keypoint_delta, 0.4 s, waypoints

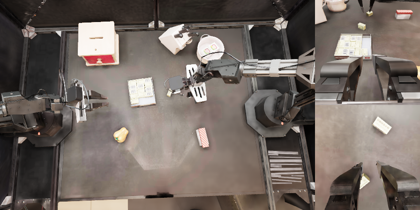R 126 863 247, -23 97 -8, -23 3 97, 23. L -199 794 193, 89 43 14, 15 -1 -99, 13. Camera 917, 0 98 22, 100 0 0

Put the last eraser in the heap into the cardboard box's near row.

R549500479465496521507497530 L500500500500500496499500505
